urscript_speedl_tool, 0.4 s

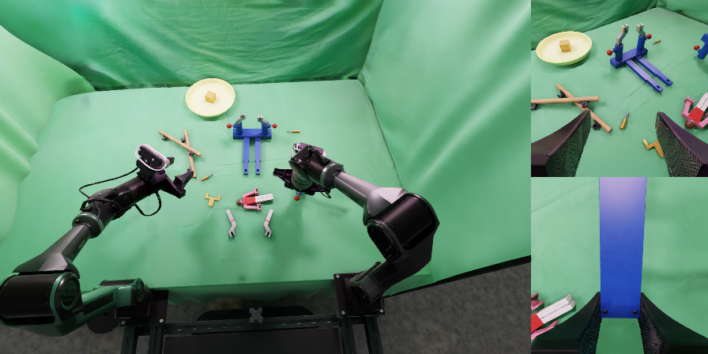R 114 799 375, 7 98 16, 94 -1 -35, 34. L -230 730 400, 53 50 69, 80 -2 -60, 69. Camera 883, 1 89 46, 100 -1 0

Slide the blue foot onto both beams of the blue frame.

speedl(in_tool([-0.012, -0.121, -0.041, 0.65, 0.20, -0.22]), a=5) # right
rq_move(197) # right
speedl(in_tool([0.071, -0.089, 0.015, 0.72, -0.04, -0.18]), a=5) # left
rq_move(142) # left
